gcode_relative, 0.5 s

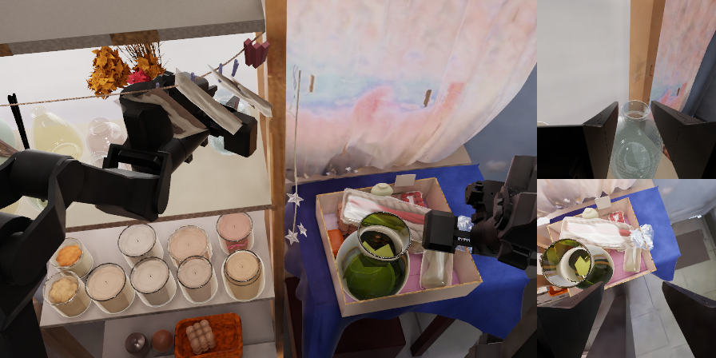R 269 -373 -68, 38 -12 -92, -30 -95 0, 67. L 481 15 121, 81 -55 -19, -56 -83 2, 34. Camera -51 -2 649, 57 -5 -82, -12 -99 -2

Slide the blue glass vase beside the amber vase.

T1 G91 G1 X0.0 Y0.0 Z0.0 A0.0 B0.0 C0.0 S67.4
T2 G91 G1 X16.4 Y9.1 Z2.0 A-1.0 B-1.2 C6.6 S10.7
